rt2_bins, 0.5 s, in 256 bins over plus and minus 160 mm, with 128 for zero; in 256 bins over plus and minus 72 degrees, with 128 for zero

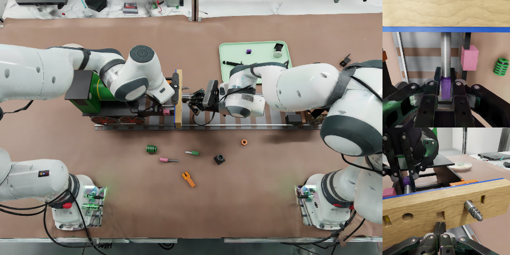R 383 56 123, 28 88 -38, 95 -30 1, 0. L 342 165 154, 2 -1 -100, -100 0 -2, 13. Camera -92 21 1039, 35 1 -94, 0 -100 -1

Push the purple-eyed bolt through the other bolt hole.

0 128 128 128 128 128 128 255 128 118 129 128 128 128 255
